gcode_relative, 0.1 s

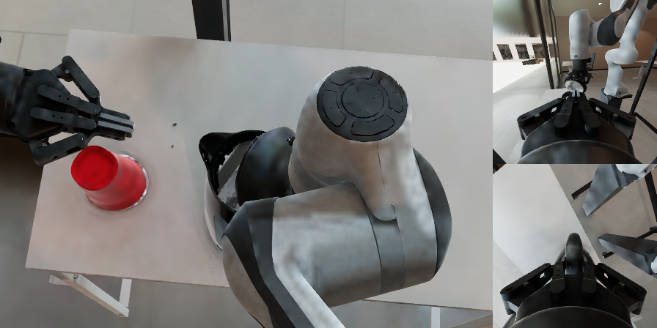R 350 -70 205, 0 1 -100, -86 51 1, 31. L 404 163 302, -13 -98 -15, -99 13 -3, 1. Camera 133 -3 1019, 32 3 -95, 8 -100 0

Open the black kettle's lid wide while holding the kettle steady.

T1 G91 G1 X-3.7 Y3.3 Z0.5 A0.1 B0.0 C-4.0 S21.5
T2 G91 G1 X0.0 Y0.0 Z0.0 A0.0 B0.0 C0.3 S0.4
